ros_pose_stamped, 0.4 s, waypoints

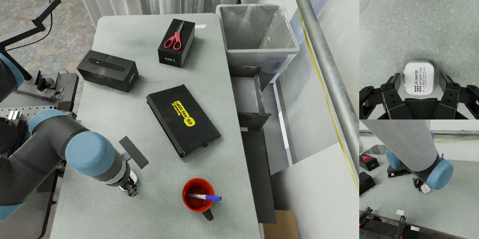R 436 -156 21, 0 0 -100, 62 -78 0, 64. Camera 597 -280 659, 3 45 -89, 100 -7 -1
pose: {position: {x: 0.4360, y: -0.1557, z: 0.0213}, orientation: {x: -0.944, y: -0.329, z: 0.001, w: 0.001}}
gripper: {position: 0.0640}

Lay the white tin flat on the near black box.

pose: {position: {x: 0.4359, y: -0.1545, z: 0.0204}, orientation: {x: -0.944, y: -0.330, z: 0.001, w: 0.002}}
gripper: {position: 0.0340}
